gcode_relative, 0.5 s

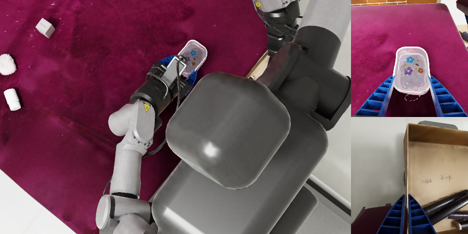R 29 -426 -33, -52 20 -83, 6 98 19, 6. L 265 -220 26, -2 -82 -57, -100 3 0, 62. Camera 63 100 1492, 9 -12 -99, -81 -59 0

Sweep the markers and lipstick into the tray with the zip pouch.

T1 G91 G1 X0.0 Y0.0 Z0.0 A0.0 B0.0 C0.0 S0.0
T2 G91 G1 X0.6 Y-0.5 Z-0.5 A0.0 B0.0 C0.0 S90.3
